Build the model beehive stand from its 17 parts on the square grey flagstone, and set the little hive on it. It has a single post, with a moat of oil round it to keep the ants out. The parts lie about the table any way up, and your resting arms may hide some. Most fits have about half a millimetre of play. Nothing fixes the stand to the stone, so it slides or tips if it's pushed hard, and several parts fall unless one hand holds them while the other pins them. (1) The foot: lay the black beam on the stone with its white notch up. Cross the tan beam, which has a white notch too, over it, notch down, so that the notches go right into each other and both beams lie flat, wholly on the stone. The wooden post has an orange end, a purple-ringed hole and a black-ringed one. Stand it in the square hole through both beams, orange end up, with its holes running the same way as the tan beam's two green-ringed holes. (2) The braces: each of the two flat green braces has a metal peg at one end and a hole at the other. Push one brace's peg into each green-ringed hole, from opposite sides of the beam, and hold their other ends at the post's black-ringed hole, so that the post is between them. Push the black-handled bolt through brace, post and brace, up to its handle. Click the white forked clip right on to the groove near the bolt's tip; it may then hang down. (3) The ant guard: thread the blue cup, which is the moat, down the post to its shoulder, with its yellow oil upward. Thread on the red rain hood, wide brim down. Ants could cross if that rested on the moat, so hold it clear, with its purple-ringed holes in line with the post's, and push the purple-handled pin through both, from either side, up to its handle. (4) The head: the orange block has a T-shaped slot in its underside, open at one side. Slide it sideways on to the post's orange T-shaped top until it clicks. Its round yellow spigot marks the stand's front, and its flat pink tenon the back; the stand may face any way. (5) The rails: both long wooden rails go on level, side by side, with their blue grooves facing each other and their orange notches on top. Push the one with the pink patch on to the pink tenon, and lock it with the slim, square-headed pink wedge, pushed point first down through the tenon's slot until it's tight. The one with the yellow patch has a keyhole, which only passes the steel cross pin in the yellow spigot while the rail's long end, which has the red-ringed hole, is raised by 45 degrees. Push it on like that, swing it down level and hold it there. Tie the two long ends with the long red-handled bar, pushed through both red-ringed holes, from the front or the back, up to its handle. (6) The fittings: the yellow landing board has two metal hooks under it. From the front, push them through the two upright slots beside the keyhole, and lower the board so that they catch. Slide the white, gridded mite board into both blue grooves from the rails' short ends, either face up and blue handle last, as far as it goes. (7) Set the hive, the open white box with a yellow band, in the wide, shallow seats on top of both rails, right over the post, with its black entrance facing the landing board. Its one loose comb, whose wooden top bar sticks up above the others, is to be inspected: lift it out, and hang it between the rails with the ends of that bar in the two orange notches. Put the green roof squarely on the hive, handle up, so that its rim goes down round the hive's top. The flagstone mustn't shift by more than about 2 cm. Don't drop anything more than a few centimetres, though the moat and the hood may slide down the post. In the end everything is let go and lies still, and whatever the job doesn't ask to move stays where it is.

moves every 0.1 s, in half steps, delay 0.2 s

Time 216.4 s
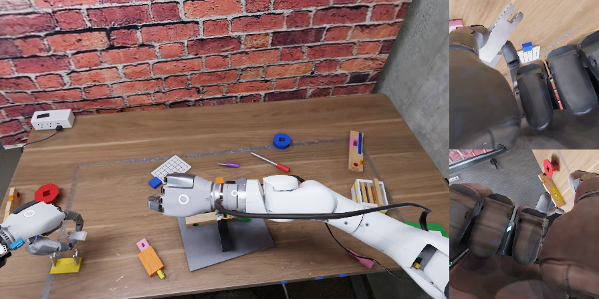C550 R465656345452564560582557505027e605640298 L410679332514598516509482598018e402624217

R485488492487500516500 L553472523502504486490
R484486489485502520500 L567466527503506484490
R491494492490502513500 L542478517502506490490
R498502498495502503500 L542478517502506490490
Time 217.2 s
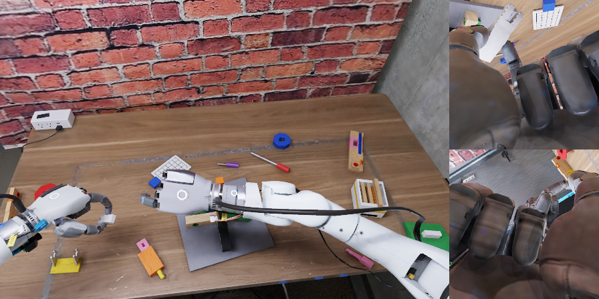C550 R461653343444563553574567498027e604644295 L429671339533593516511479597018e402625222

L555474523499506484490
L561472526501506484490
L543478519502506488490
L536480516500506490490
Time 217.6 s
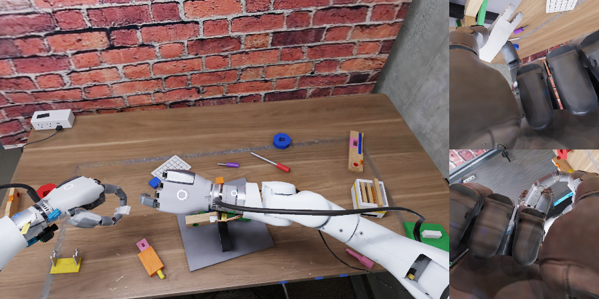C550 R461653343444563553574568498027e603644295 L439667343542590514513479597018e402627226

L532482515500504490490
L532484515500504490490
L528486513499504492490
L520488511499502494490
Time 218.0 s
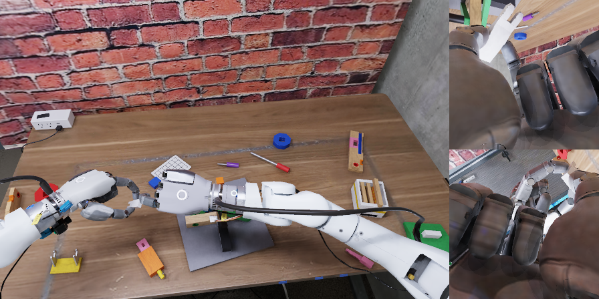C550 R461653343444563553574568498027e603644295 L446664346549586512515479597018e403629230

L515490510
L515490508501502496490
L517488507501502494490
L515488507501502494490
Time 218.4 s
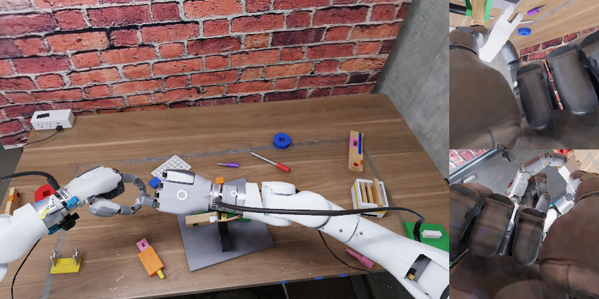C550 R461653343444563553574568498027e603644295 L450663347552585510515479597018e403630232

L513492506
L507492505
L503494505
L502494502
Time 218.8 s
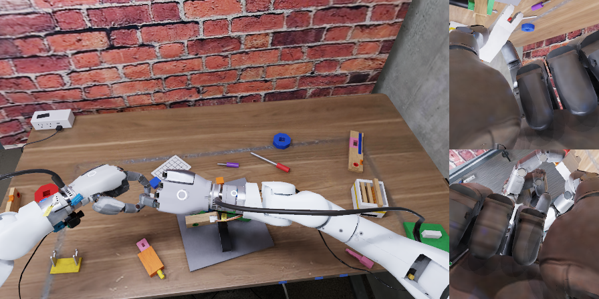C550 R461653343444563553574568498027e603644295 L452662348554583509516479596018e404631234

L502494502
L500494502
L500494502
L500494502
L502494502
L502494502
L500496502
L500496500
L500496500
L500496500
L500496502
L500496502
L500496500
hold
L500496500
L502496500
L502496502
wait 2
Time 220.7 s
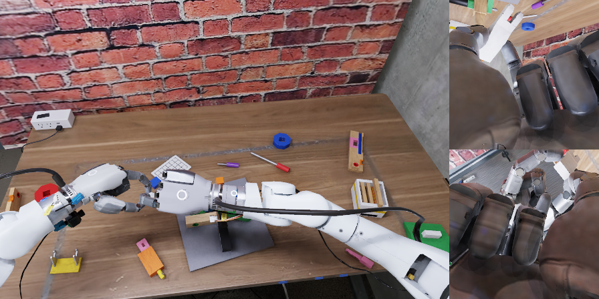C550 R461653343444563553574568498027e603644295 L453662348555583509516479596018e404631234

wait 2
R491510507500498502500
R486518512
R486524514502498500500
R492514509
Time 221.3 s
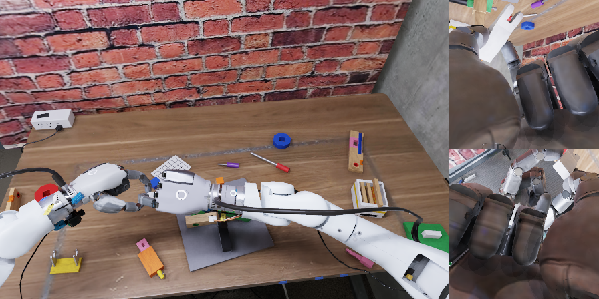C550 R460653344443563553573568498027e603644295 L453661349555583510516478596018e404631234

R492510509
R492510511
R490510511
R493508507
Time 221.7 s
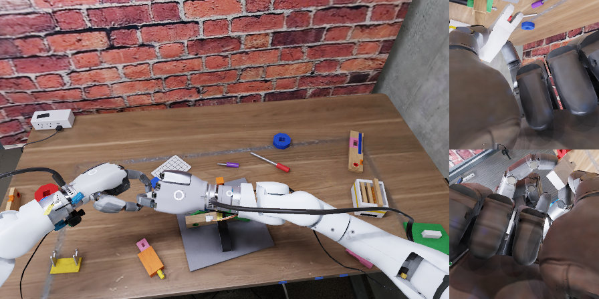C550 R458656345442562553573569499027e600645296 L453661349555583510516478596018e404631234

R493508507
R492508509
R492508509
R497504506500500500474
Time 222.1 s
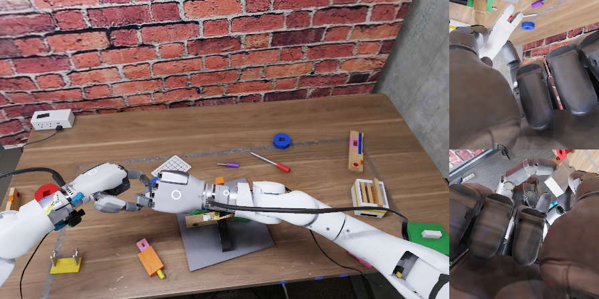C550 R457658347442562553573569499027e599645296 L453661349555583510516478596018e404631234

R499502504500500500474
R500502502500500500495
R500502502500500500495
R500502502500500500495
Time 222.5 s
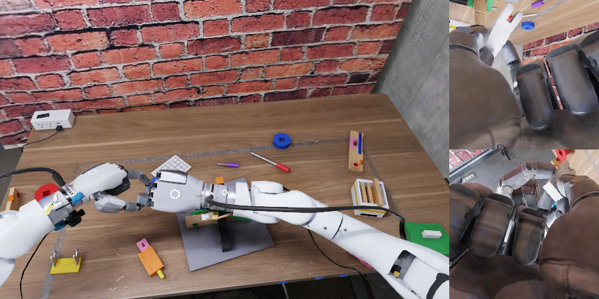C550 R456659347442562552573569499008e598645297 L453661349555583510516479596018e404631234

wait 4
L500500498500500498519
L500500498500500498519
L500500498500500500517
hold
hold
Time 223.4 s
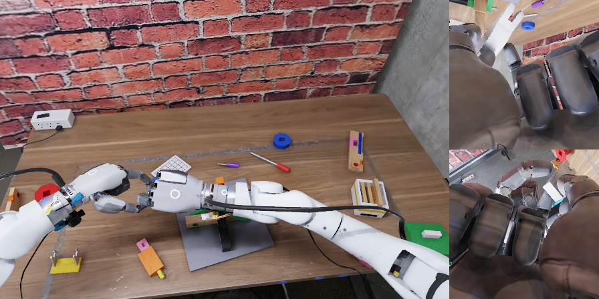C550 R456659348442562552573569499008e597645297 L453662348555583510516479596031e404631234

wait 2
L482486501
L467476501
L455470503
L455470503
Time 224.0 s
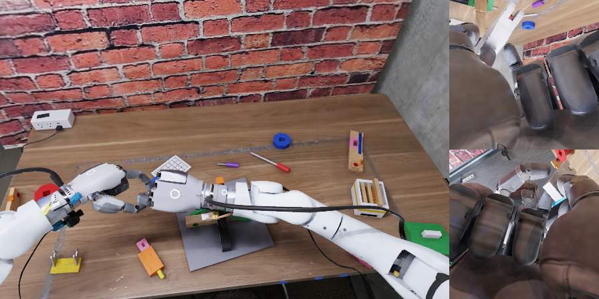C550 R456659348442562552573569499008e597645297 L451660348555583509516479596032e404630234

L471482503
L488494502
hold
hold
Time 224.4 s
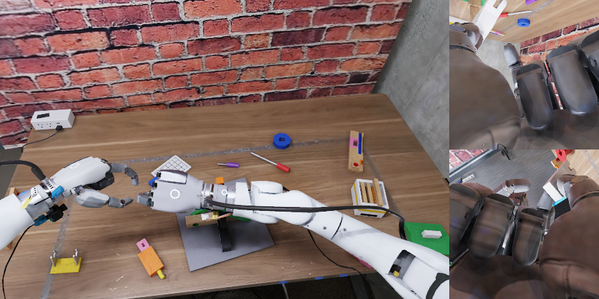C550 R456659348442562552573569499008e598645297 L445656349555583510515478596032e402627235

R512476512492502501495 L475490514502496500500
R522452524483506503495 L451480529502490500500
R530434537483510507495 L437474540504486501500
R520456526489508504495 L457482527504490501500
R522470524489508504495 L457480527504490501500
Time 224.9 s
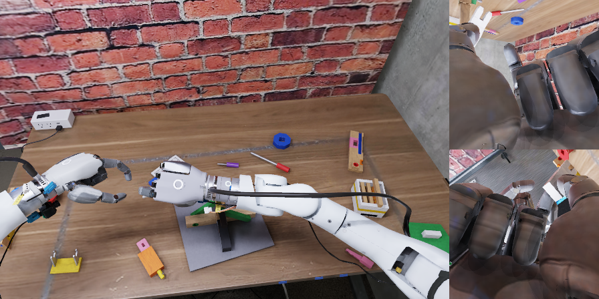C550 R458653350442566548571569491008e599644298 L439653352554583513512478597032e401627237

R528470525481508505495 L450476532504488503500
R537466534479510507495 L439472541504484503500
R526478525487508504495 L457480527502488500500
R527486523487508504495 L455480527502490500500
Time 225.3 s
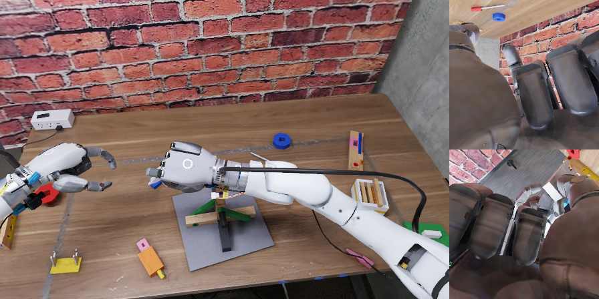C550 R463646355442569544568570479008e601643298 L430650358552583519504475597032e401625239

R531486523481508505495 L446476534504488501500
R539484535479512505495 L439470541506486501500
R528490525485508504495 L461480528504490501500
R529496523485508504495 L461482528502490500500
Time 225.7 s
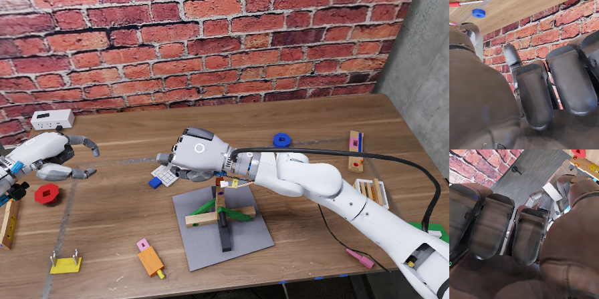C550 R469642360442572539564569467008e603642297 L420645364550583525497474596032e400624242

R533498524481508505495 L450480532502488500500
R541498533479512507495 L439474539504486501500
R530500525485508504495 L461480528504490501500
R529506523483508503495 L461480526502490500500
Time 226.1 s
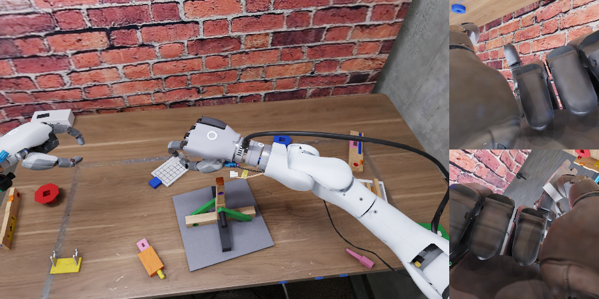C550 R474639364441574533560567456008e606641296 L410641370547583530489472595032e400622246

R534508526479510505495 L450476530502486498500
R541510533479512505495 L439470537504484499500
R531510523485508504495 L459480526504490499500
R529514519485508504495 L460476524505490497500
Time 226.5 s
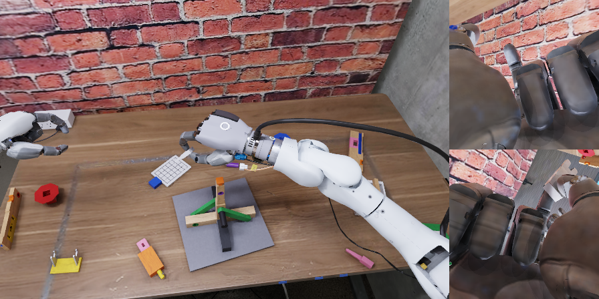C550 R480639368440576527555563444007e608641295 L401637375544583535481470594032e400621250

R535518522479510505495 L451474527505486497500
R542522527477512504495 L440468531505484497500
R531516519485508504495 L458476520503490496500
R530520517485508504495 L458474522503488496500
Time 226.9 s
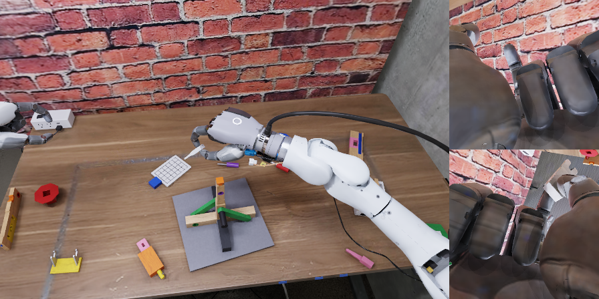C550 R486641372439577521549557434007e610641293 L391633380541581541473468591032e400619254

R534526518479510505495 L451474527503486496500
R541534521477512504495 L440468531505484497500
R530524515485508504495 L460476522505488497500
R528528513483508503495 L460476524505488495500
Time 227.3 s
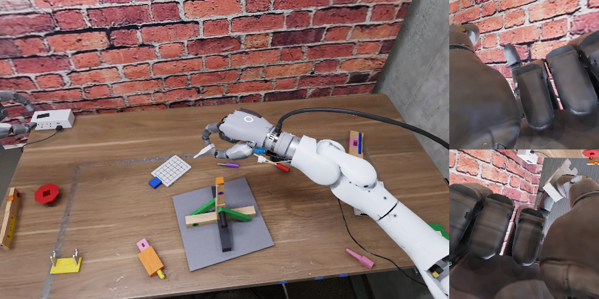C550 R492644375438577515543550425007e612642290 L381628384539580546464467587032e400616259

R531532511479510505495 L450478530503484492500
R538542514477512504495 L442468535504480490500
R527532508485508504495 L462474524503488492500
R531540507481510505495 L474490538504486490500
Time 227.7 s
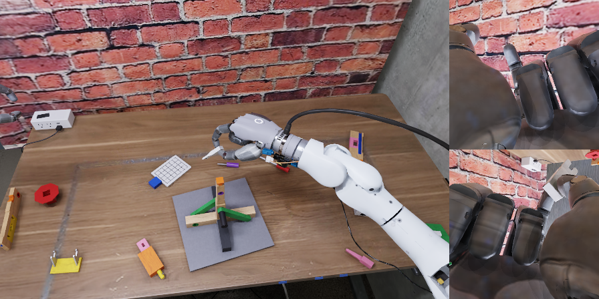C550 R497649378436576509537541417007e613643288 L371623389536577552454467582032e401614264

R538550506472512508495 L474500559503478484500
R538552506477512504495 L483504554500482486500
R532550501479510505495 L520516538499494492500
R529550497479510507495 L546530530499500494500
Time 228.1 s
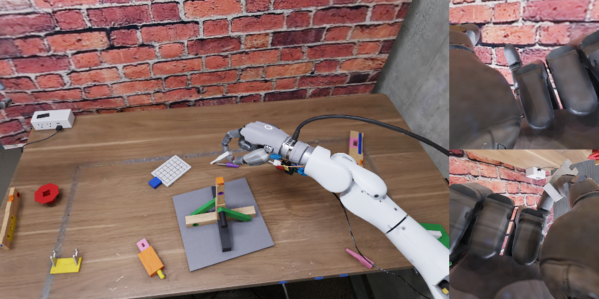C550 R503656379433574502530530410007e614645284 L364622397535574557441470575032e403613268

R533558497477512506495 L565546527499502494500
R521542497483508503495 L546536518
R518542491483508503495e509502483 L545532509498504498500e502518488
R519550485481508505495 L553534509496506497500e502518486
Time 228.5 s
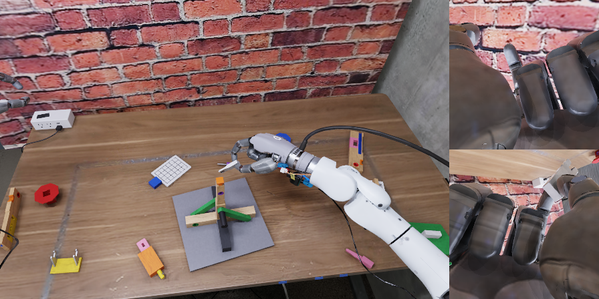C550 R508665379430571497523518404007e615646279 L371627403538573558439473574032e405618268

R522566479477510504495 L567550509494508497500
R514548486483506503495 L550538506496504497500
R510538487489506502495 L550534502498506498500
R507534485489506504495 L559536501498508498500
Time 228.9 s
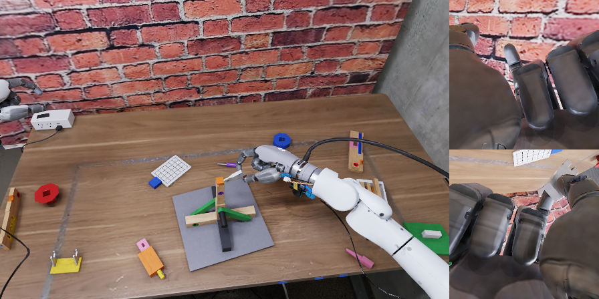C550 R511673376428569492518507402007e616647275 L381633405541573555441475577032e406622266

R505542479487506504495 L569544501499508496500
R504530486491504503495 L551532500498506498500
R495520493 L551532498498506498500
R486516496 L557534497499506496500
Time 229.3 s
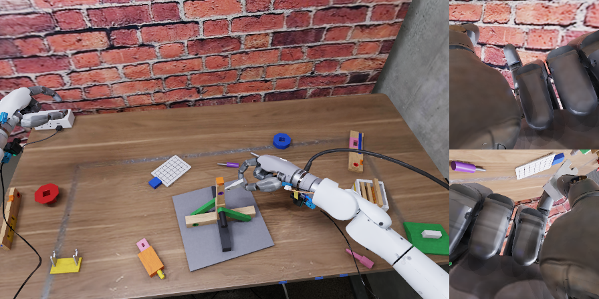C550 R513679373426567490515501401007e616648272 L391639405544573553444476579032e408627264

R483518493 L571544497497508495500
R490512496 L549534498496506497500
R496506499 L550528492498506498500
L559530487499508496500
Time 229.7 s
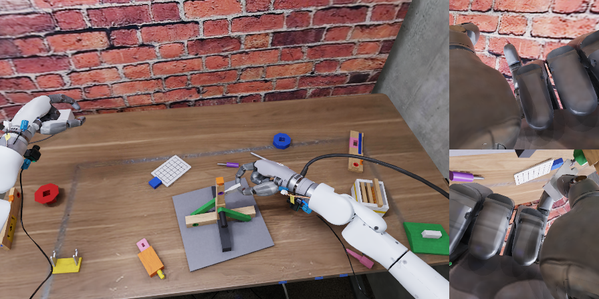C550 R510682372426566489514500401007e615650271 L401646405548572550447479582032e409631262

L572538483497510493500
L550528490499506496500
L551528488499506496500
L559530483499508496500
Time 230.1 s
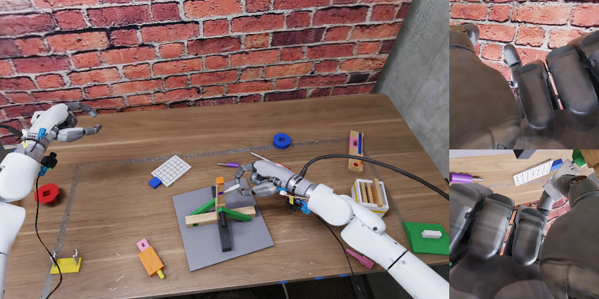C550 R510683372426566489514500401007e615650271 L411651402552572547450481584032e411634259

L570536479497510493500
L551528484499506496500
L549526486499506496500
L559530483499508496500
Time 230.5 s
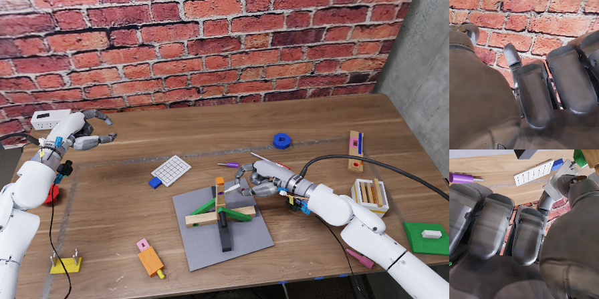C550 R510683372426566489514500401007e615650271 L421656399556571544454483587032e413638256

L572536479497510493500
L553528484497506495500
L552524482499506496500
L558524479499508494500
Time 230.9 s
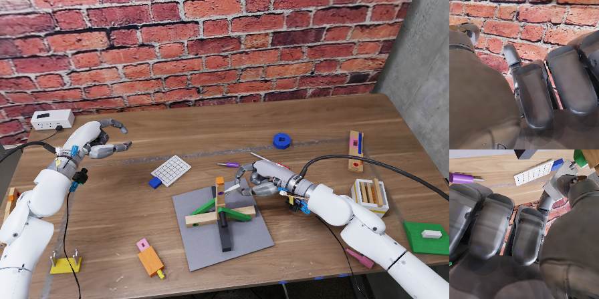C550 R510683372426566490514500401007e615650271 L432661396560569540457485589032e415641253

L573534473497510493500
L552524482499506496500
L550518478499506494500
L556518469497508491500e502508478
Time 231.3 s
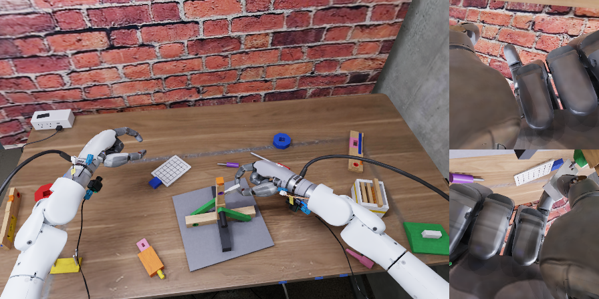C550 R510683372426566490514500401007e615650271 L442666392564568537461487591032e417644250

L567522460498510489500e504510472
L547520471499506496500
L548516469499506494500
L556514465497506491500
